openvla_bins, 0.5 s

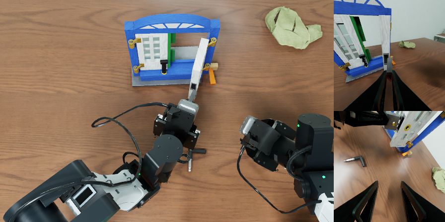R 197 51 814, -47 -33 82, 51 -86 -5, 45. L 51 -12 817, 40 -76 51, 91 38 -14, 10. Camera 901, 0 -34 -94

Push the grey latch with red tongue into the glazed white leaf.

128 128 128 128 128 128 129 126 121 133 129 127 129 0
